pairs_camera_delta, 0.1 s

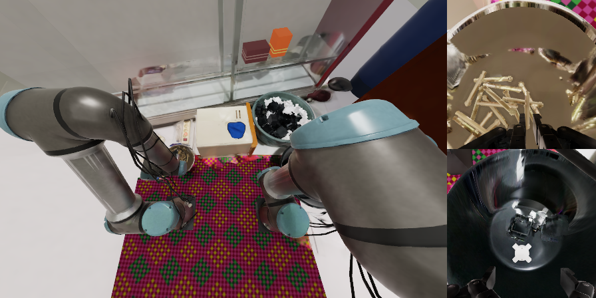R 587 105 658, 1 38 92, 10 -92 38, 87. L -350 109 924, 10 38 92, -6 93 -37, 14. Camera 747, -1 -38 -93

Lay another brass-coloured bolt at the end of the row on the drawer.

R: position x=+0 y=+0 z=+0 grip=+1 | L: position x=+0 y=+3 z=+11 rotation rx=+0.0 ry=+0.5 rz=-0.2 grip=-1
